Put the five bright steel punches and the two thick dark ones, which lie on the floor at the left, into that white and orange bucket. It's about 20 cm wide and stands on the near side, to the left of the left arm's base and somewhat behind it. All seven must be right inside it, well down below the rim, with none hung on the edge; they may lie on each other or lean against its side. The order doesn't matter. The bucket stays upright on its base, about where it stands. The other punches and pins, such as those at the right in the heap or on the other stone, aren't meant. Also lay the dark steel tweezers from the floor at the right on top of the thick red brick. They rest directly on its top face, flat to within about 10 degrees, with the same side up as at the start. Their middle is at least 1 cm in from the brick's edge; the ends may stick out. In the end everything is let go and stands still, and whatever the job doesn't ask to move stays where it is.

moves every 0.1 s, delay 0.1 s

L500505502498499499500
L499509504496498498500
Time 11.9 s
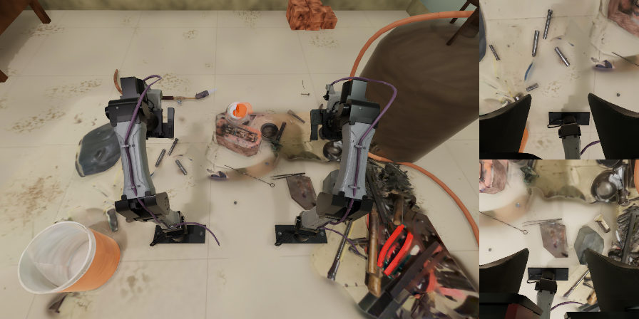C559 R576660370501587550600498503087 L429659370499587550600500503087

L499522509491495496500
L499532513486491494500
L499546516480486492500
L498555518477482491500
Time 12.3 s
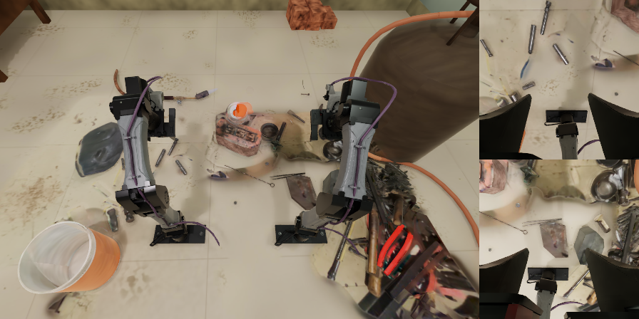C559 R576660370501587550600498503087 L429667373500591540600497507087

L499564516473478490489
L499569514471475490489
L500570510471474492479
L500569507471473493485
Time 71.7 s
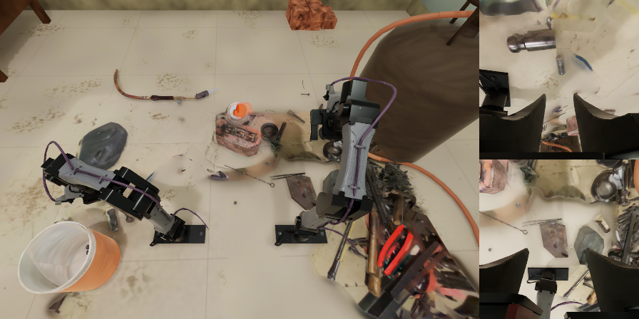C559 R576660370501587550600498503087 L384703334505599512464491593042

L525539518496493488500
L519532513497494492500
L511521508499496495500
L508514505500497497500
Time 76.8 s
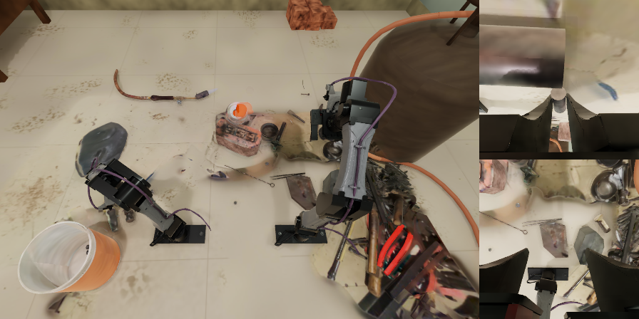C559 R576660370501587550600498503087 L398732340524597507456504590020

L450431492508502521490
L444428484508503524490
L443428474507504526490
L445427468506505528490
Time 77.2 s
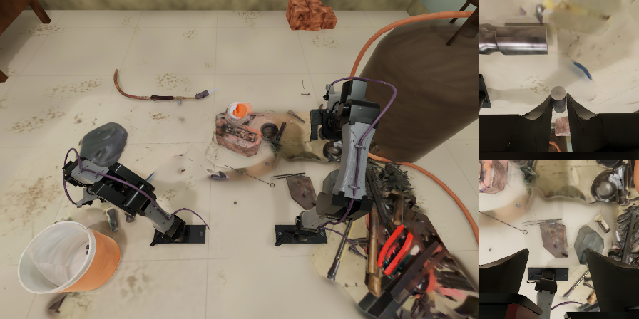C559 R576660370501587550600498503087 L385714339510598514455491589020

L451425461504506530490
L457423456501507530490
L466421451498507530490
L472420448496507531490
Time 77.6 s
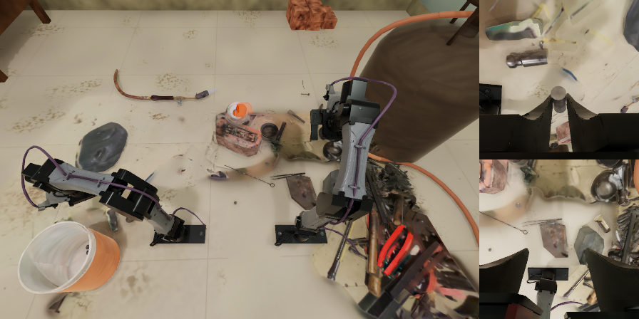C559 R576660370501587550600498503087 L371694328486597520460476588020

L480426442492507529490
L487432437489508526490
L493447429485509521490
L497458423482511517490
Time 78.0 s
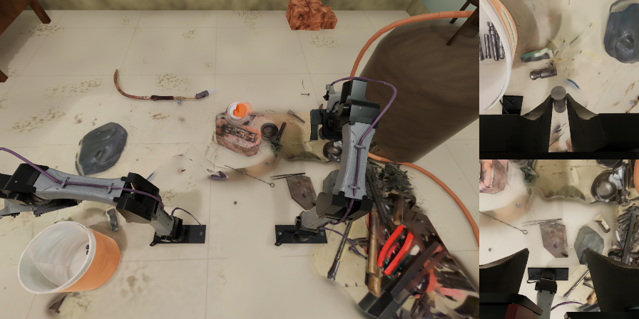C559 R576660370501587550600498503087 L363674311465592517469471591020

L503474420479512511490
L505484420478514507490
L506501430480514502490
L506512438481514500490
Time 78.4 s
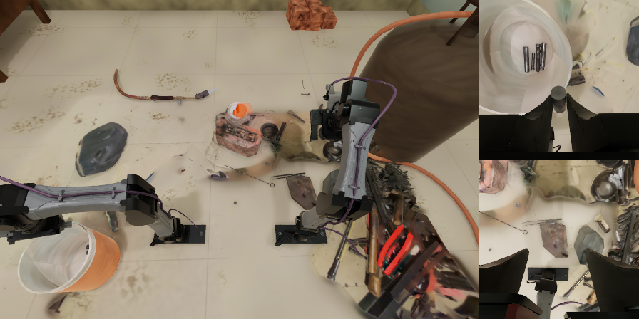C559 R576660370501587550600498503087 L364669287458591506476483596020

L506528455485512498490
L508541467489509496490
L510548480492506496490
L510546487494503499490
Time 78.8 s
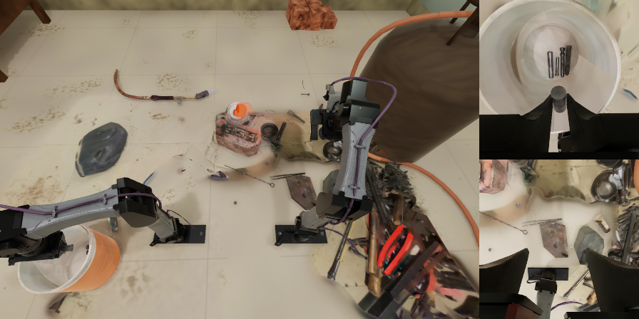C559 R576660370501587550600498503087 L363683275462593501486493599020

L510544491495502501490
L510543492495501501490
L509541492495500501490
L508538491496500501490
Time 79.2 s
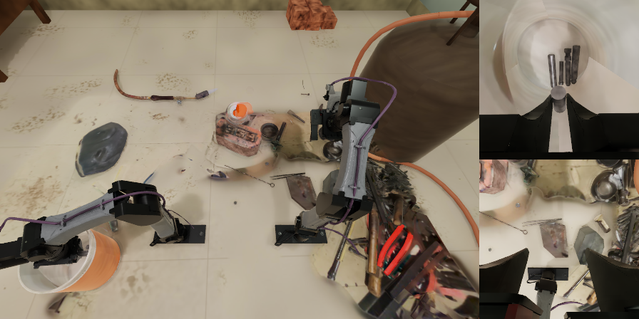C559 R576660370501587550600498503087 L364703275464593501488495599020

L506532491496500502490
L505527491496500502490
L504519491496499502490
L503514491496499501490
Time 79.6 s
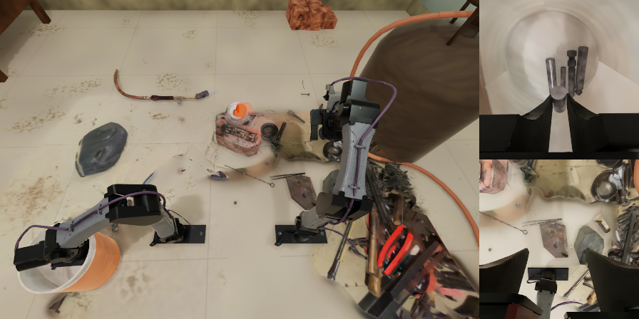C559 R576660370501587550600498503087 L366717275464593500489495599020

L502508491496499501490
L502505491497499501490
L502502491497499500490
L502500491497499500490
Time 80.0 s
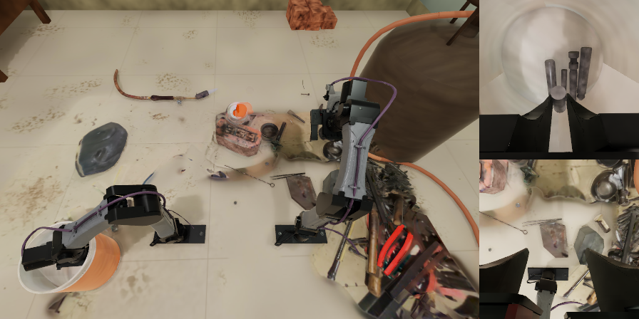C559 R576660370501587550600498503087 L366720275463593500489496599020

L501498490497499501490
L501498491497499501490
L501497491497499501490
L501497491497499501490
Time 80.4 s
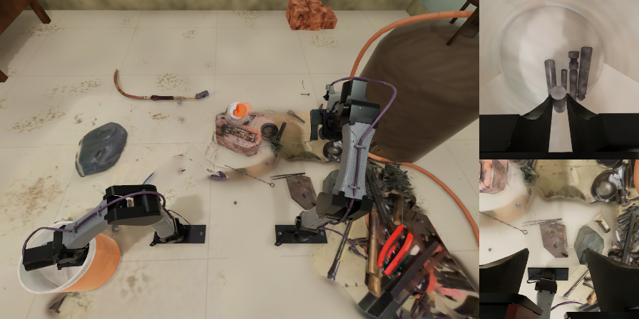C559 R576660370501587550600498503087 L366721275463593500489496599020

L501497490497499501490
L501497490497499501490
L501497490497499501514
L501497490497499501514
L501497490497499501512
L502497492497500500500
L501497495
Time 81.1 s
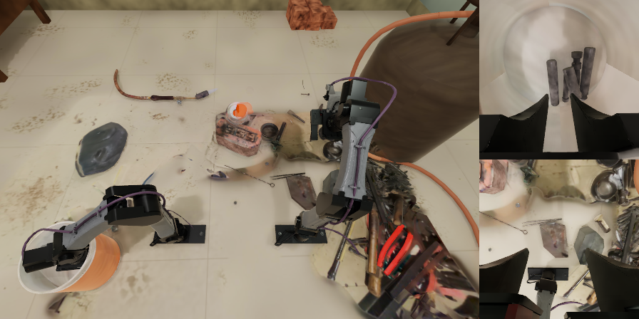C559 R576660370501587550600498503087 L366721274463593499488496599033

L500497497
L500497498
L500491498
L500486498
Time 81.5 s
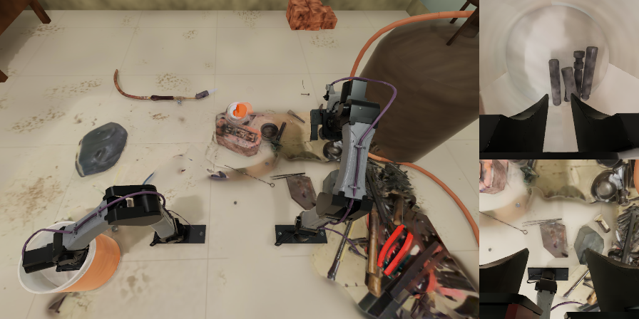C559 R576660370501587550600498503087 L367721273463593498488498599033

L498470498
L493454496498500503500
L487432494497500507500
L486419494496500508500
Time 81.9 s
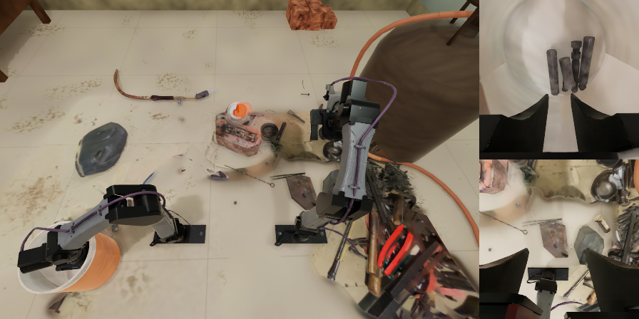C559 R576660370501587550600498503087 L369716274469595500488496599033

L487411495496500509500
L487409495496501510500
L489418504495505509500
L489428512495509508500
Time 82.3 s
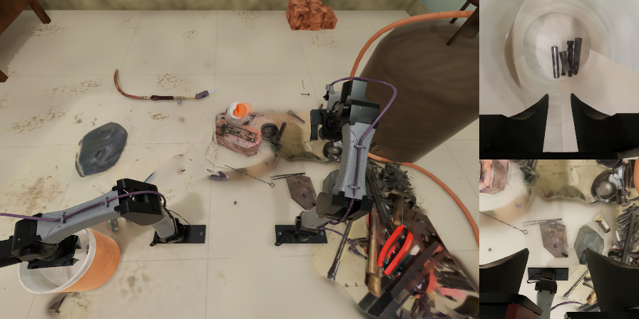C559 R576660370501587550600498503087 L367689273464593498488497599033

L492448527494517505500
L492461540492524503500
L496476553490532502500
L498485560488536501500
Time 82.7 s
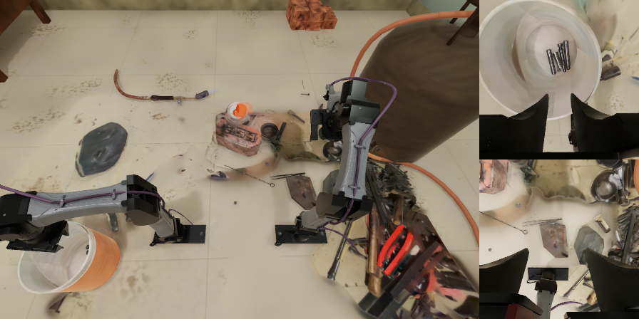C559 R576660370501587550600498503087 L365673283460592500507503600033

L503500560487538498500
L508507557486538496500
L513524548485536490509
L516537542484535485509
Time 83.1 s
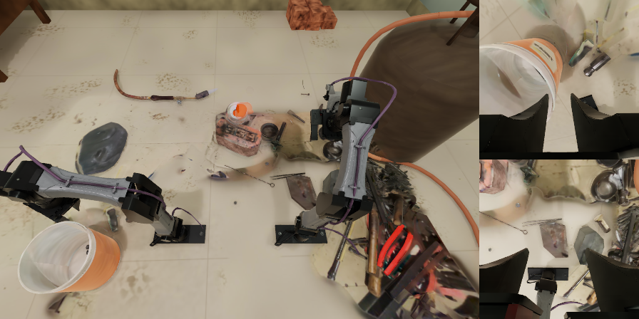C559 R576660370501587550600498503087 L365675304465593506547512587035

L518551534482533480513
L519561529480532476508
L522563523479530475511
L523560519479528477507
